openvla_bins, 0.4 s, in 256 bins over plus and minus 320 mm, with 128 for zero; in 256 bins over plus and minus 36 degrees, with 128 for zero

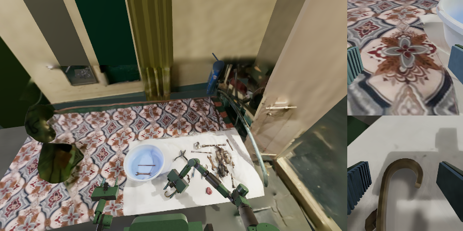R -36 551 1186, -57 80 18, -62 -56 55, 69. L -451 465 1190, -5 -42 91, 100 -5 3, 86. Camera 1268, -2 -69 -72

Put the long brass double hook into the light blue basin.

127 130 129 128 128 128 84 128 128 128 128 128 128 255
